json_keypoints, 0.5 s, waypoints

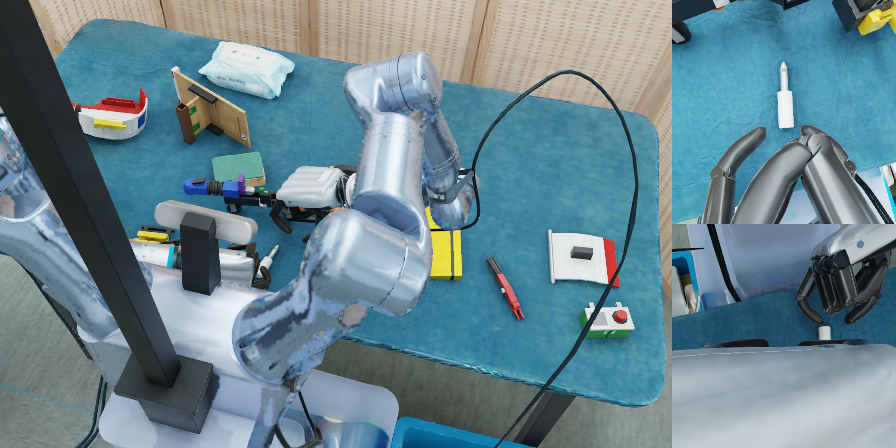R 264 -46 140, -47 15 -87, 22 97 5, 22, tips -7 98 112, -25 116 139, -25 80 84, -39 82 69, -57 80 62. L 240 33 46, 48 -14 -87, -23 -97 2, 30, tips 27 93 115, 56 117 140, 46 80 85, 53 84 62, 67 80 48. Camera -353 -277 1058, 57 15 -80, 27 -96 1
{"right": {"points": [320.3, -64.9, 244.0, 259.1, -66.9, 138.7, 268.5, -25.8, 140.9], "thumb": [-6.7, 98.3, 111.9], "index": [-24.5, 115.7, 139.4], "middle": [-24.6, 80.5, 83.6], "ring": [-39.2, 82.0, 69.1], "little": [-56.7, 80.0, 61.6]}, "left": {"points": [183.0, 49.3, 150.3, 234.5, 8.6, 46.7, 246.3, 57.4, 45.6], "thumb": [26.7, 92.9, 115.2], "index": [55.9, 117.1, 140.1], "middle": [46.2, 79.9, 84.7], "ring": [53.1, 84.2, 61.8], "little": [66.8, 80.2, 48.3]}}

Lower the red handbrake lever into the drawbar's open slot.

{"right": {"points": [320.3, -64.6, 244.3, 258.3, -69.8, 138.9, 269.5, -22.8, 141.1], "thumb": [-6.4, 98.6, 111.3], "index": [-24.4, 115.2, 139.2]}, "left": {"points": [176.2, 46.5, 141.7, 227.0, 2.0, 38.6, 242.2, 56.7, 38.1], "thumb": [26.3, 93.3, 114.4], "index": [55.9, 117.0, 140.1]}}
